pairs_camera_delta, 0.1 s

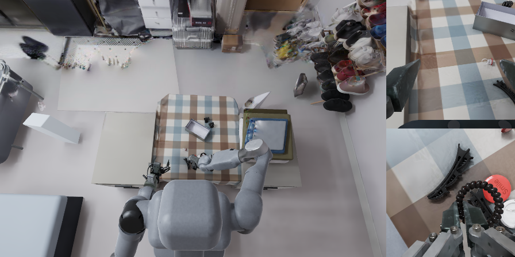R -4 276 1467, -28 19 94, 45 -84 31, 8. L -210 208 1303, 16 -58 80, 98 18 -7, 88. Camera 1528, 1 -34 -94

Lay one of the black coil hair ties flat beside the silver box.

R: position x=+1 y=-1 z=+0 rotation rx=+0.0 ry=+0.0 rz=+0.2 grip=-8
